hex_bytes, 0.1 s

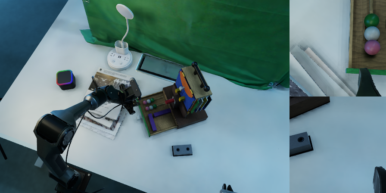R 292 858 34, 21 60 77, 97 0 -26, 11. L -40 946 415, 51 83 23, 36 4 -93, 29. Camera 1020, 0 91 42, 100 0 0

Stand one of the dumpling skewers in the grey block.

800800800800800800E2E8237F78217E780D7FCB4F
